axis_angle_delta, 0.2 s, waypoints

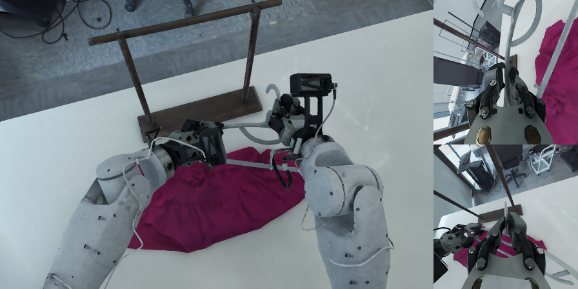R 549 -225 268, 92 3 -39, -9 -95 -29, 6. L 570 -97 187, 39 -86 -32, -72 -7 -69, 9. Camera 237 5 918, 37 -12 -92, -30 -95 0

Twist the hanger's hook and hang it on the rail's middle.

right position: -0.2 -0.8 -0.2; rotation: 0.62 -0.28 0.73 11.6; gripper: 0.0
left position: -0.1 -0.2 0.1; rotation: -0.48 0.22 -0.85 0.4; gripper: 0.0
